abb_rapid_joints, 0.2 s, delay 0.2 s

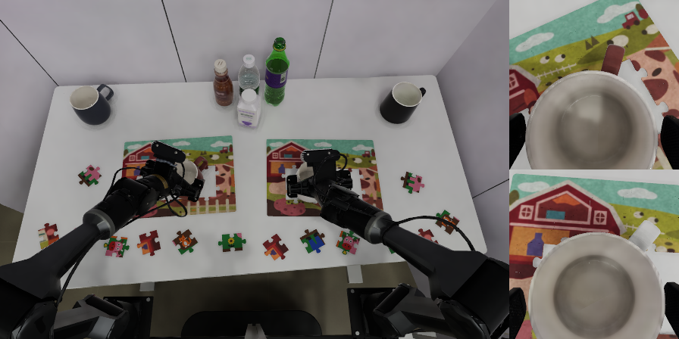R joints 36 85 -43 -43 31 66, 306 -165 79, 56 2 -83, 6 -100 2, 99. L joints -23 83 -43 3 19 -3, 322 165 75, 51 -24 -83, -42 -91 0, 99. Camera 11 -3 848, 39 -2 -92, -3 -100 1
T_ROB_R: MoveAbsJ [36.0,85.1,-43.1,-42.8,31.2,65.5], vmax, fine, tool0;
T_ROB_R: g_MoveTo 99.4;
T_ROB_L: MoveAbsJ [-23.5,82.6,-43.0,3.2,19.0,-3.2], vmax, fine, tool0;
T_ROB_L: g_MoveTo 99.2;

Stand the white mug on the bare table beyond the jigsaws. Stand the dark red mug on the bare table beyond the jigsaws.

T_ROB_R: MoveAbsJ [35.1,87.0,-42.6,-45.4,28.6,68.5], vmax, fine, tool0;
T_ROB_R: g_MoveTo 72.0;
T_ROB_L: MoveAbsJ [-23.1,84.5,-43.2,3.6,17.9,-3.8], vmax, fine, tool0;
T_ROB_L: g_MoveTo 71.9;
